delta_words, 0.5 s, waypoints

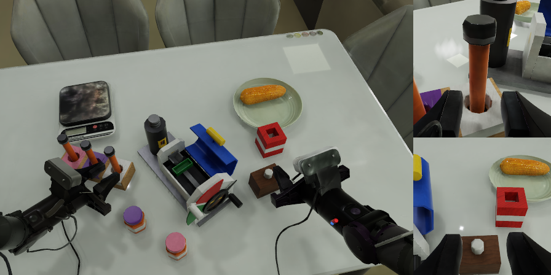R 168 593 345, -34 48 81, 92 0 39, 36. L -228 679 382, 58 28 76, 79 -1 -61, 29. Camera 743, 0 82 58, 100 0 0

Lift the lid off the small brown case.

R left 10 down 56 away 3 tipnear 5 ccw 1 tipright 2 close 1 L left 13 up 7 near 16 tipaway 0 open 1
